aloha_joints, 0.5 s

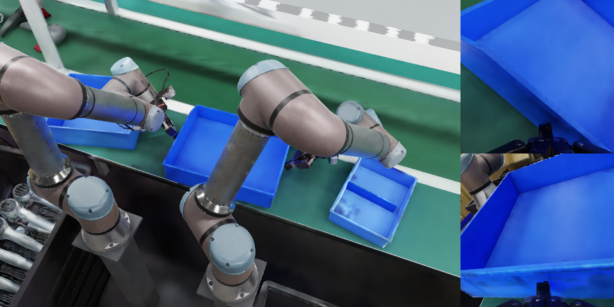R joints 52 -63 103 -77 -73 43, 403 -258 63, -43 69 -57, 88 21 -42, 0. L joints 80 -87 138 -144 -122 -145, 374 138 73, -5 -52 -85, -70 -59 40, 0. Camera -412 -361 1215, 55 21 -80, 36 -93 0
[1.396, -1.524, 2.406, -2.512, -2.128, -2.533, 0.00, 0.912, -1.101, 1.801, -1.335, -1.274, 0.753, 0.00]

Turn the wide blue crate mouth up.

[1.391, -1.523, 2.407, -2.517, -2.136, -2.541, 0.00, 0.918, -1.100, 1.803, -1.330, -1.269, 0.757, 0.00]
